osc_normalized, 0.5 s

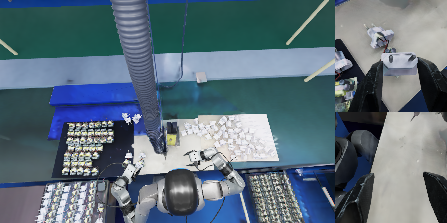R 150 -70 98, -14 79 -60, 99 17 -1, 54. L 131 231 75, 61 -49 -62, -61 -79 3, 35. Camera 67 52 1064, 39 -3 -92, -6 -100 0

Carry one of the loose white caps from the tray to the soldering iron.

[0.000, 0.000, 0.000, 0.000, 0.000, 0.000, -0.30, 0.002, -0.431, -0.044, 0.014, -0.015, -0.534, 1.00]
